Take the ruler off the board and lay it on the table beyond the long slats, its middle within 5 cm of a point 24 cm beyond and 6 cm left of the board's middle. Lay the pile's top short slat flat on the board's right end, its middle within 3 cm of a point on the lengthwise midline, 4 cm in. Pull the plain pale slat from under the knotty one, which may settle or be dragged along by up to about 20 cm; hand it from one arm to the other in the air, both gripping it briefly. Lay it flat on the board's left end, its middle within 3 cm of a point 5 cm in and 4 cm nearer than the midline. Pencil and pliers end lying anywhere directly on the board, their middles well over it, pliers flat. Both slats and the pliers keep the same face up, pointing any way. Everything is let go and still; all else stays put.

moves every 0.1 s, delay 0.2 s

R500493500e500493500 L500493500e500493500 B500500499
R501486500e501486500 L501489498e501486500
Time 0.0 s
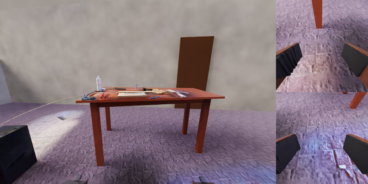C512 R620707381500569573600502499072e624659250 L395707384502568573600501496072e386658253 E500512

R502482500e501482500 L501485498e501483500
R501483500e501482500 L501484499e501483500
R501483500e501482500 L501485499e501482500
R501482500e500482500 L500485499e501482500
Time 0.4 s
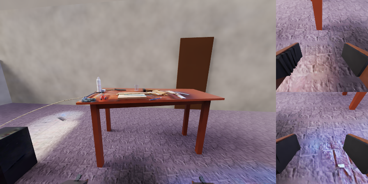C512 R620707381500569572600502499072e624659250 L395706384502568573600501496072e386659253 E500512

R501482500e500483500 L500484499e501483500
R501483500e500483500 L501484499e501483500
R501483500e501482500 L501484499e501482500
R501482500e501482500 L501484499e501482500
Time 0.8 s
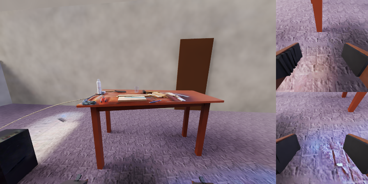C512 R620707381499569572600502499072e624659250 L395706384502568573600501496072e386659253 E500512

R501482500e501482500 L501485499e501482500
R501483500e501482500 L500485499e500483500
R501483500e500483500 L500483499e500483500
R501482500e500482500 L501483499e501483500
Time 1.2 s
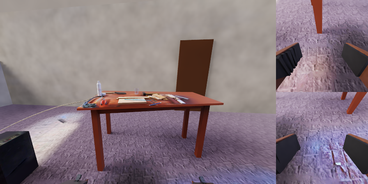C512 R620707381499569572600502499072e624659250 L395706384502568573600501496072e386659253 E500512

R501482500e501482500 L501484499e501482500
R501483500e501482500 L500484500e500482500
R501483500e500482500 L500483500e500482500
R501482500e500482500 L500483499e501483500
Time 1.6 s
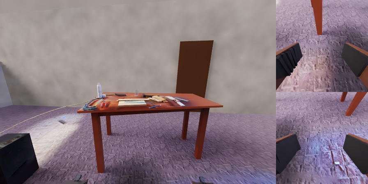C512 R620707381499569572600502499072e624659250 L395706384502568573600501496072e386659253 E500512

R501482500e501483500 L500484499e501483500
R501482500e501482500 L501484499e500483500
R501482500e500482500 L501483499e500482500
R501483500e500482500 L501483499e501482500
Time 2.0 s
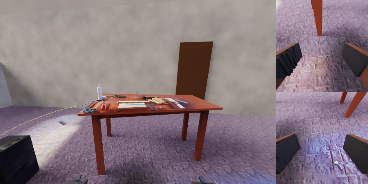C512 R620707381499569572600502499072e624659250 L395707384502568573600501496072e386659253 E500512

R500483500e501482500 L500484500e501483500
R501483500e501483500 L500484500e501483500
R501482500e501482500 L500484499e500483500
R501482500e500482500 L500483499e500482500
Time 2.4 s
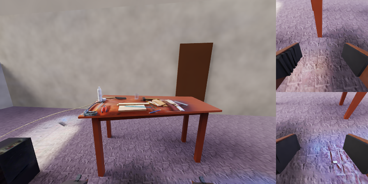C512 R620707381499569572600502499072e624659250 L395707384502568573600501496072e386659253 E500512

R501482500e500482500 L501483499e501482500
R501483500e501482500 L501484500e501483500
R501483500e501483500 L500484500e500483500
R501482500e500482500 L501483499e500483500
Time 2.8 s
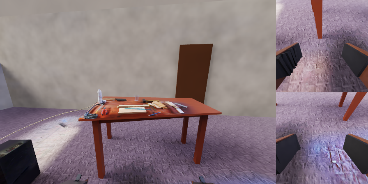C512 R620707381499569572600502499072e624659250 L395707384502568573600501496072e386659253 E500512

R501482500e500482500 L501483499e501482500
R501482500e501482500 L500484499e501482500
R501483500e501482500 L500484499e500482500
R501483500e501482500 L500484500e500483500
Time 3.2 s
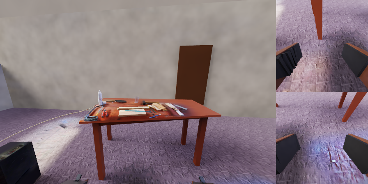C512 R620707381499569572600502499072e624659250 L395706384502568573600501496072e386659253 E500512

R501482499e500483500 L501483500e501483500
R501482499e500483500 L501483499e501483500
R501483500e501482500 L500484499e500482500
R501483500e501482501 L500484499e500482500
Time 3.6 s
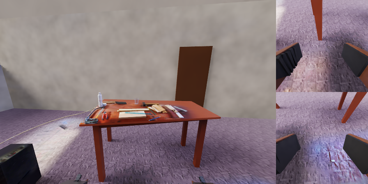C512 R620707381499569572600502499072e624659250 L395706384502568573600501496072e386659253 E500512

R501483500e500482500 L501483499e501482500
R501482500e500482500 L501483500e501482500
R501482500e501482500 L500483500e500483500
R501482500e501483500 L500484499e500483500
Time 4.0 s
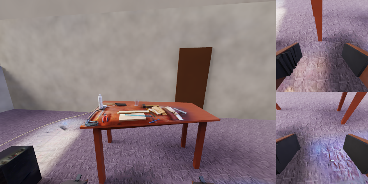C512 R620707381499569573600502499072e624659250 L395706384502568573600501496072e386659253 E500512

R501483500e500482500 L500484499e501483500
R501483500e500482500 L500484499e501482500
R501482500e501482500 L501484499e500482500
R500482500e501482500 L501483499e500483500
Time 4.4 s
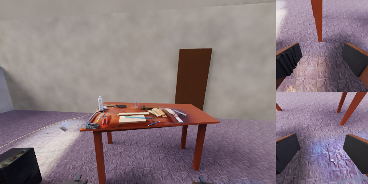C512 R620707381499569573600502499072e624659250 L395706384502568573600501496072e386659253 E500512

R501482500e501483500 L500483500e501483500
R501483500e500482500 L500484500e501483500
R501483500e500482500 L501484499e500482500
R501482500e501482500 L501484499e500482500
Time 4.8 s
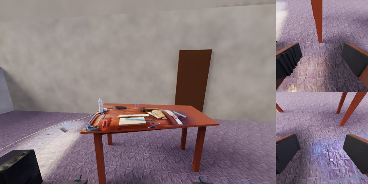C512 R620707381499569573600502499072e624659250 L395706384502568573600501496072e386659253 E500512

R501482500e501482500 L500484499e501483500
R501483500e500483500 L500483499e501483500
R501483500e500482500 L501483500e501483500
R501482500e501482500 L501484500e500482500
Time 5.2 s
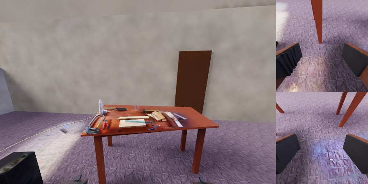C512 R620707381499569573600502499072e624659250 L395706384502568573600501496072e386659253 E500512

R501482500e501482500 L500484499e500482500
R501483500e501482500 L500483499e501483500
R501483500e500482500 L500483499e501483500
R501488500e500488500 L500490499e500488500
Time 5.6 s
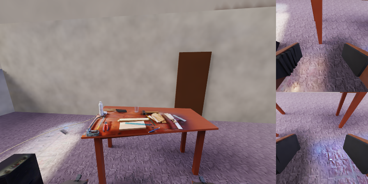C512 R620707381499569573600502499072e624659250 L395706384502568573600501496072e386659253 E500512

R501495500e501495500 L501497500e500495500
Re501498500 Le501499500
Re500498500 Le501499500
Re500499500 Le500499499
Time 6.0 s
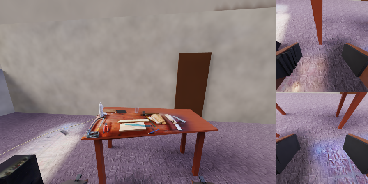C512 R620707381499569573600502499072e624659250 L395706384502568573600501496072e386658253 E500512

Re500498500 Le500499499
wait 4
R500493500e500492500 L500493499e500492499
R500485500e500485500 L500485499e500485500
R500482500e500483500 L500482500e500483500
R500483500e500483500 L500483500e500483500
R500482500e500482500 L500483500e500482500
R500482500e500482500 L500482500e500482500
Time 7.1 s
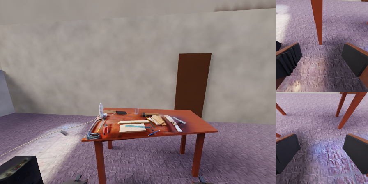C512 R620707381499569572600502499072e624659250 L395706384502568573600501496072e386659253 E500512

R500482500e500482500 L500482500e500482500
R500482500e500483500 L500483500e500483500
R500483500e500483500 L500483500e500483500
R500483500e500482500 L500482500e500482500
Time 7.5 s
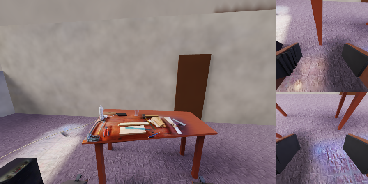C512 R620707381499569572600502499072e624659250 L395706384502568573600501496072e386659253 E500512

R500482500e500482500 L501482500e500482500
R500482500e500482500 L500483500e500482500
R500484500e500484500 L500484500e500484500
R500491500e500491500 L500490500e500491500
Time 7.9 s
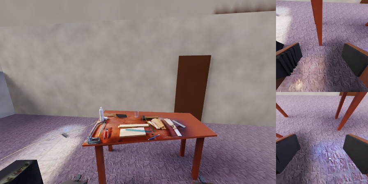C512 R620707381499569572600502499072e624660250 L395706384502568573600501496072e386659253 E500512

R500497500e500497500 L500497500e500497500
Re500499500 Le500499500
Re500499500 Le500499500
Re500499500 Le501499500
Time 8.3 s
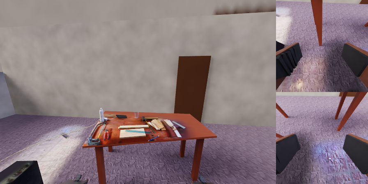C512 R620707381499569572600502499072e624659250 L395706384502568573600501496072e386659253 E500514

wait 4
E500709
E500709
E500662
E500591
E500523
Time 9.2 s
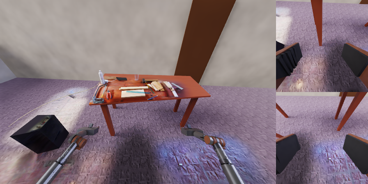C542 R620697376499569572600502499072e624649245 L395697379502568573600501496072e386649248 E500537

hold
hold
R500489500498499500500 L506488497498504501500
R499479500496498499500 L511478494495508502500
R500463501493498499500 L518463492493514504500
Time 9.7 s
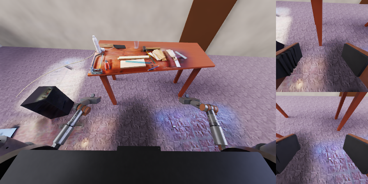C553 R620693375499570571600502499072e624645246 L395692378503569572600501496072e384645248 E500553

R500452501491497499500 L524451490491518506500
R500444503491496498500 L527445490490520506500
R499442502490496498500 L528443490490521506500
R500440504490496498500 L528442490491520506500
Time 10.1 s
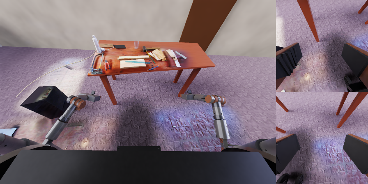C553 R619677374497579561600501503072e628644256 L403676372512579560596505473072e374642258 E500553

R500440504490496498500 L528441490490520506500
R499439505491496498500 L528441491490521506500
R499439504491496499500 L528441491491521505500
R499442504491496499500 L527443491491519505500
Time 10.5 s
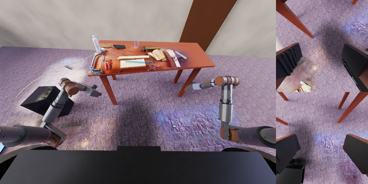C553 R619653373496589546600500509072e633635280 L416653366520590539582506444072e369632284 E500553

R499446504491496498500 L526444492491519505500e526461558
R499458503493497499500 L521456494493515504500e521467544
R500469503496498500500e510472525 L516468496496510502500
R500484502e510484511 L508484498498505501500
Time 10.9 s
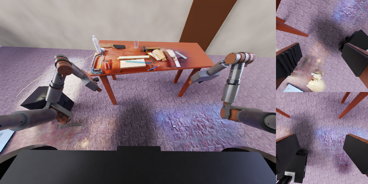C553 R619630374495595532599500515072e636621302 L427630361521596519562502422072e376618308 E500553

R502495502 L503495501e498494505
Le496497501
hold
hold
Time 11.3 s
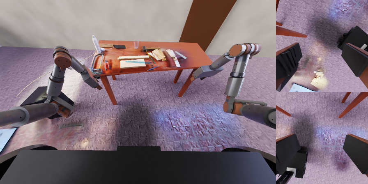C553 R619624374495595529599500517072e638615308 L430624360520597515556501417072e379612315 E500553

B505501499
B510502499
B514503498
B517504498
B518505498
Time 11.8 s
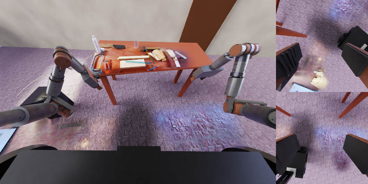C553 R619624374495595529599500517072e638615308 L430624360520597515556501417072e378612315 E500553

B519505498
B519505498
B519505498
B519505498
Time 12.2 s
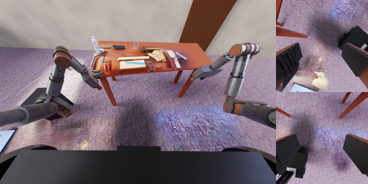C553 R619624374495595529599500517072e638615308 L430624360520597515556501417072e378612315 E500553

B518506498
B518506498
B518506498
B518505498
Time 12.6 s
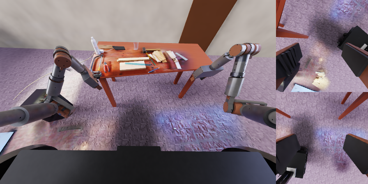C553 R619624374495595529599500517072e639615308 L430624360520597515556501417072e378612315 E500553

B519505498
B519505498
B519505498
B519505498
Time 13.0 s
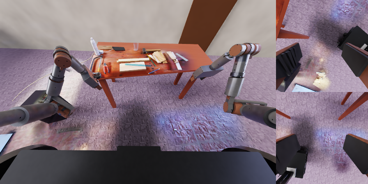C553 R619624374495595529599500517072e638615308 L430624360520597515556501417072e378612315 E500553

B518505497
B518505497
B518505498
B518505498
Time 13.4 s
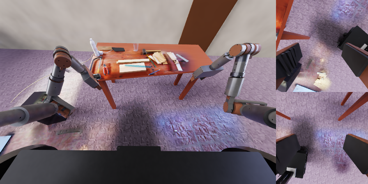C553 R619624374495595529599500517072e638615308 L430624360520597515556501417072e378612315 E500553

B519505498
B519506498
B519506498
B519506498
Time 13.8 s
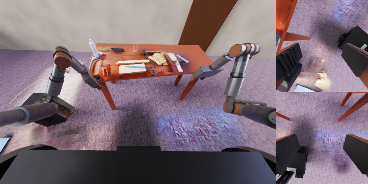C553 R619624374495595529599500517072e638615308 L430624360520597515556501417072e378612315 E500553

B518505498
B518505498
B518505498
B519505498
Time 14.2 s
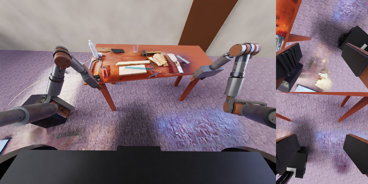C553 R619624374495595529599500517072e638615308 L430624360520597515556501417072e378612315 E500553

B519505498
B519505497
B519505498
B518505498
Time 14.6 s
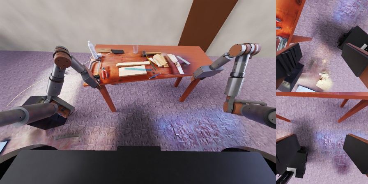C553 R619624374495595529599500517072e638615308 L430624360520597515556501417072e378612315 E500553

B518505498
B518505498
B518505498
B519506498
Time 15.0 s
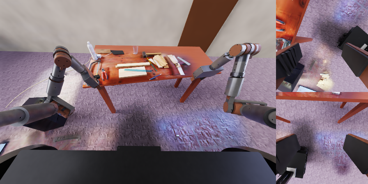C553 R619624374495595529599500517072e638615308 L430624360520597515556501417072e378612315 E500553

B519506498
B519506497
B519505497
B518505498
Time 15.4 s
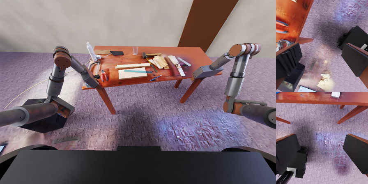C553 R619624374495595529599500517072e639615308 L430624360520597515556501417072e378612315 E500553

B518505498
B518505498
B518505498
B519505498
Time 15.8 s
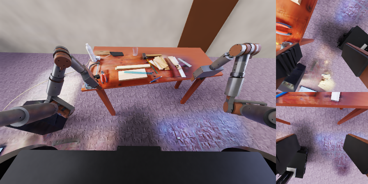C553 R619624374495595529599500517072e638615308 L430624360520597515556501417072e378612315 E500553

B519505498
B519505498
B519505498
B518506498
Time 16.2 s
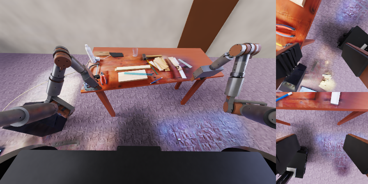C553 R619624374495595529599500517072e638615308 L430624360520597515556501417072e378612315 E500553

B518506497
B518506497
B518505498
B519505498
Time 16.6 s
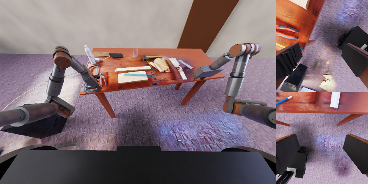C553 R619624374495595529599500517072e638615308 L430624360520597515556501417072e378612315 E500553

B519505498
B519505498
B519505498
B518505498
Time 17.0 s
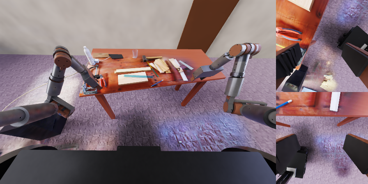C553 R619624374495595529599500517072e638615308 L430624360520597515556501417072e378612315 E500553

B518505498
B518505498
B518505498
B519505498
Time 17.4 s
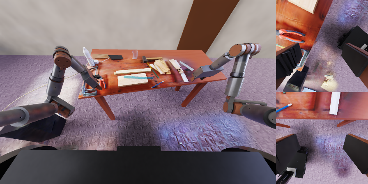C553 R619624374495595529599500517072e638615308 L430624360520597515556501417072e378612315 E500553

B519506498
B519506497
B519506498
B518505498
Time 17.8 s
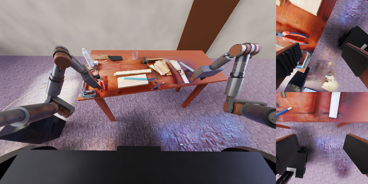C553 R619624374495595529599500517072e638615308 L430624360520597515556501417072e378612315 E500553

B518505498
B518505498
B518505498
B519505498
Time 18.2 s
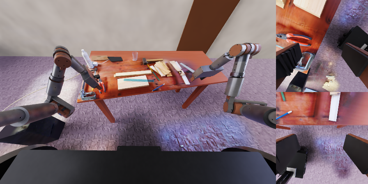C553 R619624374495595529599500517072e638615308 L430624360520597515556501417072e378612315 E500553

B519505498
B519505498
B518505498
B518506497
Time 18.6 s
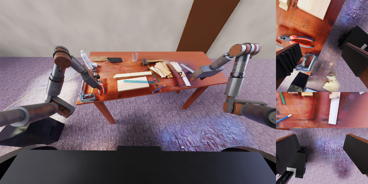C553 R619624374495595529599500517072e638615307 L430624360520597515556501417072e378612315 E500553

B518506498
B518506498
B519505498
B519505498
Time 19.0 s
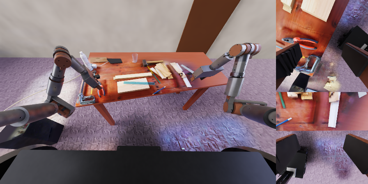C553 R619624374495595529599500517072e639615308 L430624360520597515556501417072e378612315 E500553

B519505498
B519505498
B518505497
B518505498
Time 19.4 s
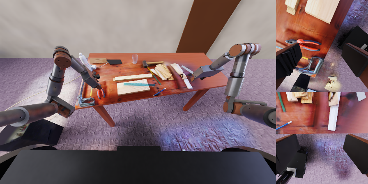C553 R619624374495595529599500517072e638615307 L430624360520597515556501417072e378612315 E500553

B518505498
B518505498
B519505497
B519506498
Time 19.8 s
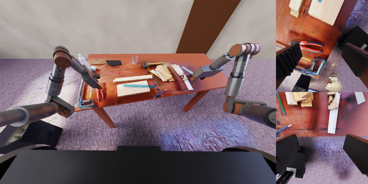C553 R619624374495595529599500517072e638615308 L430624360520597515556501417072e378612315 E500553

B519506498
B518506498
B518505498
B518505498
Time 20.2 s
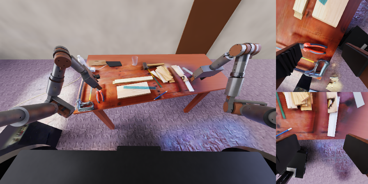C553 R619624374495595529599500517072e639615308 L430624360520597515556501417072e378612315 E500553

B518505498
B519505497
B519505497
B519505498
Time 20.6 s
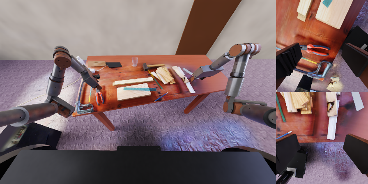C553 R619624374495595529599500517072e638615308 L430624360520597515556501417072e378612315 E500553

B518505498
B518505498
B518505498
B518506498
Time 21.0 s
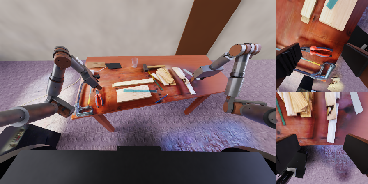C553 R619624374495595529599500517072e638615308 L430624360520597515556501417072e378612315 E500553

B519506498
B519506498
B519505498
B519505498
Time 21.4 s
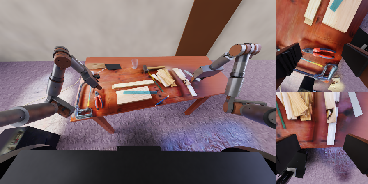C553 R619624374495595529599500517072e639615308 L430624360520597515556501417072e378612315 E500553

B518505498
B518505498
B518505498
B518505497
